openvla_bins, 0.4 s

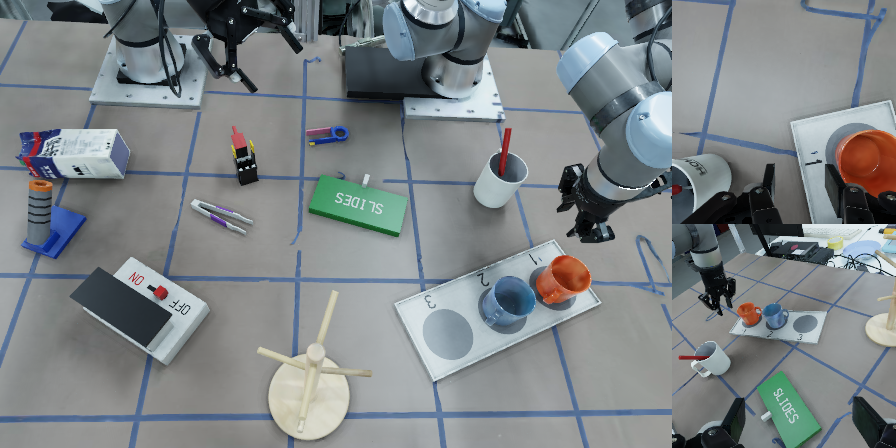R -85 -223 641, 61 70 37, -70 70 -16, 88. L 418 -7 783, 12 35 93, 19 91 -37, 44. Camera 772, 8 -51 -86

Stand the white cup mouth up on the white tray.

128 128 128 128 128 128 255 95 85 152 110 118 164 128
